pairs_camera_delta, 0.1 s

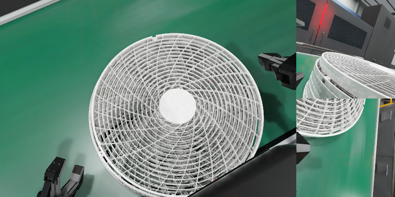R 313 -104 743, -47 -37 80, 80 -57 20, 0. L -188 159 671, 28 -90 34, 29 42 86, 77. Camera 836, 0 -34 -94

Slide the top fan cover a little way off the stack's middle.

R: position x=-11 y=-3 z=+6 rotation rx=-0.5 ry=+0.7 rz=+1.3 | L: position x=+17 y=-6 z=+9 rotation rx=+4.2 ry=-6.5 rz=+8.7 grip=-1
